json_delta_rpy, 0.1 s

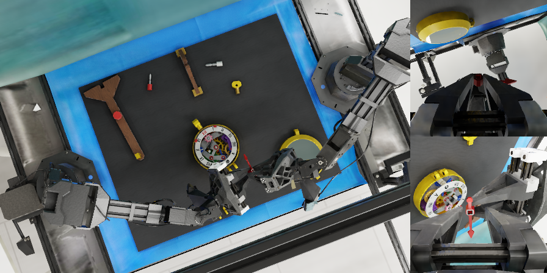R -165 -82 182, 12 75 -65, -32 65 68, 27. L -157 -60 167, 28 -84 -47, 94 13 32, 11. Camera -108 43 1361, 7 -2 -100, -35 -94 0

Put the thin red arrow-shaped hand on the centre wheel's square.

{"right": {"grip": 0.50}, "left": {"grip": 0.00}}
